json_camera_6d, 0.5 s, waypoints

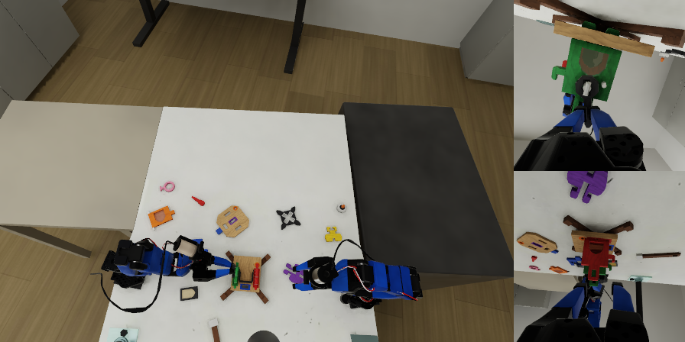R 99 252 637, -76 24 61, -3 92 -40, 30. L -71 241 700, 100 5 5, 1 -75 67, 7. Camera 824, 2 -47 -88
{"right": {"position": [0.099, 0.252, 0.637], "rotation": [0.654, 0.319, 0.686, -0.029, 0.917, -0.399], "gripper": 0.030}, "left": {"position": [-0.071, 0.241, 0.700], "rotation": [-0.066, 0.664, 0.745, 0.006, -0.746, 0.666], "gripper": 0.007}}

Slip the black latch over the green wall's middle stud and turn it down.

{"right": {"position": [0.099, 0.252, 0.637], "rotation": [0.653, 0.320, 0.687, -0.029, 0.916, -0.399], "gripper": 0.030}, "left": {"position": [-0.071, 0.238, 0.703], "rotation": [-0.058, 0.735, 0.676, -0.007, -0.677, 0.736], "gripper": 0.000}}
